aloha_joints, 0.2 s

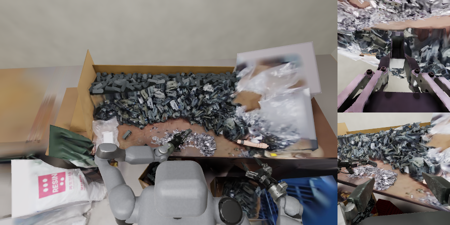R joints -138 58 96 117 62 0 -48, 293 -445 243, 88 38 -27, 39 -92 -2, 88. L joints -8 -60 80 -98 106 9 30, 564 -106 84, 71 -63 -31, 67 75 0, 25. Camera -104 38 1316, 57 0 -82, 0 -100 1
[-0.147, -1.052, 1.404, -1.704, 1.843, 0.164, 0.530, 0.28, -2.405, 1.018, 1.672, 2.045, 1.077, -0.002, -0.833, 1.00]

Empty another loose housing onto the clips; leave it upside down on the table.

[-0.182, -0.958, 1.395, -1.777, 1.836, 0.146, 0.506, 0.01, -2.405, 1.018, 1.672, 2.045, 1.077, -0.002, -0.833, 1.00]
